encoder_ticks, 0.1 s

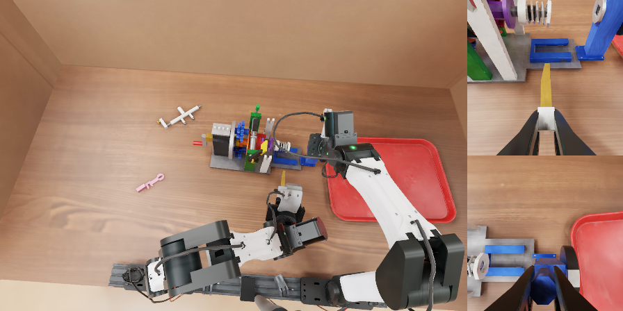R joints 12 94 69 -32 8 12, 412 -190 143, 55 -3 -84, -5 -100 0, 18. L joints -71 113 60 -4 -53 -51, 266 -94 69, 86 -4 -51, -4 -100 1, 14. Camera 36 57 868, 40 1 -92, 7 -100 2
2181,3119,2830,1682,2137,2180,18,1240,3338,2729,2005,1445,1472,14

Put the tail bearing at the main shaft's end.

2180,3120,2837,1683,2135,2179,4,1240,3338,2729,2005,1445,1472,0
